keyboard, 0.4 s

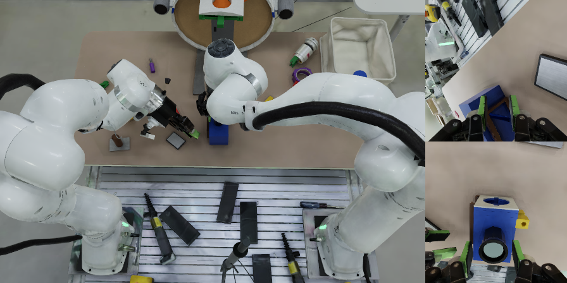R 5 1055 580, -1 100 0, 99 1 11, 54. L -83 1111 540, 65 68 -34, -53 72 44, 33. Camera 1165, -1 91 42, 100 1 0

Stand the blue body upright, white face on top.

L> a18 r1 w12 i7 e14 j4 z4
